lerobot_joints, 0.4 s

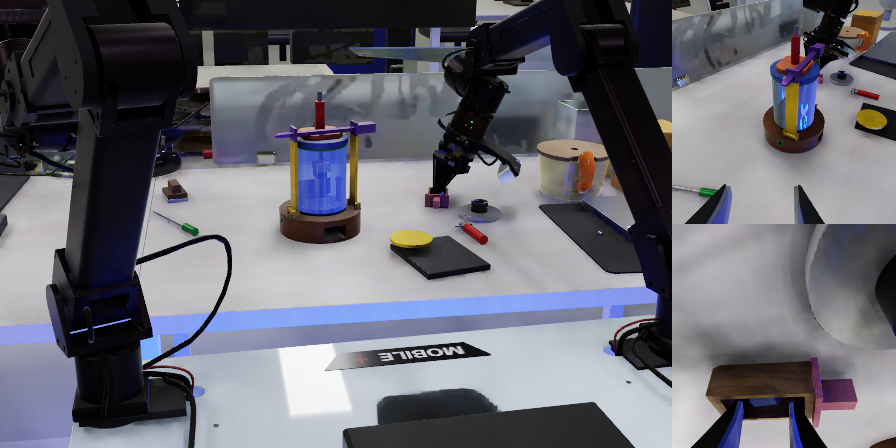R joints 6 133 114 -56 -18 125, 501 -190 27, 16 33 -93, -90 44 0, 25. L joints 22 58 34 -10 71 36, 285 238 189, 59 -78 -22, -80 -61 1, 33. Camera -726 238 437, 92 -19 -35, -20 -98 1
{"right_j1.pos": 6.0, "right_j2.pos": 132.7, "right_j3.pos": 114.3, "right_j4.pos": -56.5, "right_j5.pos": -18.1, "right_j6.pos": 124.8, "right_grip.pos": 29, "left_j1.pos": 21.8, "left_j2.pos": 57.7, "left_j3.pos": 33.7, "left_j4.pos": -10.3, "left_j5.pos": 70.6, "left_j6.pos": 35.7, "left_grip.pos": 38}

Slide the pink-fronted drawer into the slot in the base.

{"right_j1.pos": 7.1, "right_j2.pos": 128.7, "right_j3.pos": 115.8, "right_j4.pos": -60.3, "right_j5.pos": -13.8, "right_j6.pos": 116.7, "right_grip.pos": 28, "left_j1.pos": 21.8, "left_j2.pos": 57.7, "left_j3.pos": 33.7, "left_j4.pos": -10.3, "left_j5.pos": 70.6, "left_j6.pos": 35.7, "left_grip.pos": 39}
